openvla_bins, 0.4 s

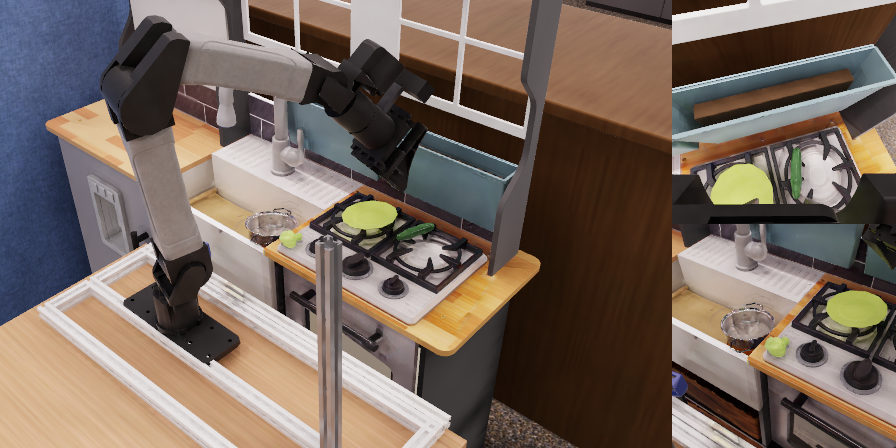R 90 -70 1187, 58 37 73, 55 49 -68, 43. Camera 762, 0 -82 -58

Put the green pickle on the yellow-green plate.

134 136 129 128 132 131 154
